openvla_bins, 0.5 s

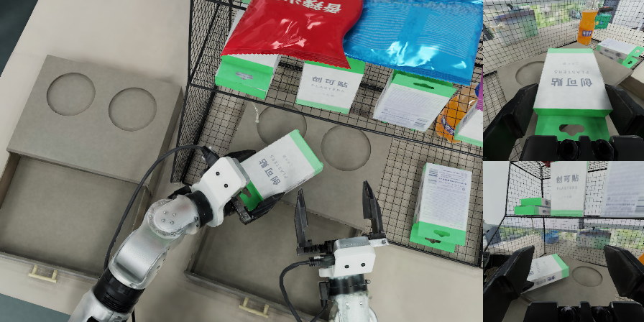R 123 44 798, -12 -98 16, 99 -11 3, 82. L 34 22 878, 80 -39 46, 55 78 -30, 72. Camera 934, 0 -35 -94

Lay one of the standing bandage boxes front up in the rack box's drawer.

118 87 114 156 143 166 255 102 142 113 129 128 118 206
